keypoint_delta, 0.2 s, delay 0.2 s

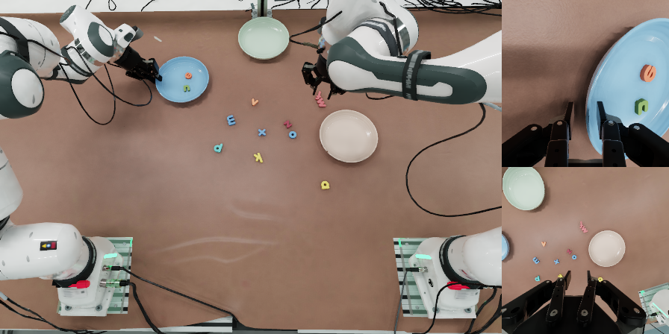R 184 772 484, 0 100 0, 93 0 -36, 39. L -374 1017 704, 46 89 0, 89 -46 -2, 29. Camera 1044, -2 94 33, 100 2 0

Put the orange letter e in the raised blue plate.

R500500500504500498496500502 L491478499497502500506498499
